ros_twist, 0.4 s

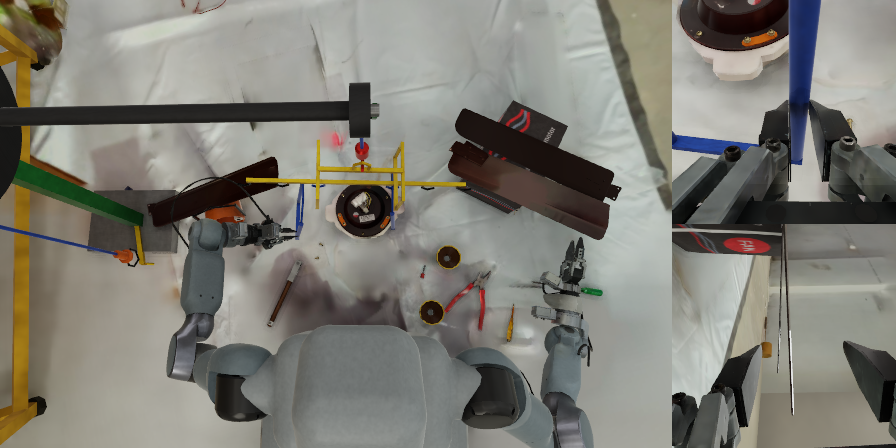R 333 -620 222, 98 -21 0, 1 3 100, 56. L 373 219 141, 12 -77 -63, -99 -12 -3, 13. Camera 127 -7 1591, 19 7 -98, 1 -100 -6

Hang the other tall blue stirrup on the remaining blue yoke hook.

right_twist: {linear: {x: 0.000, y: 0.000, z: 0.000}, angular: {x: 0.00, y: 0.00, z: 0.00}}
right_gripper: {position: 0.057}
left_twist: {linear: {x: 0.034, y: -0.038, z: 0.010}, angular: {x: -0.18, y: 0.02, z: -0.01}}
left_gripper: {position: 0.000}
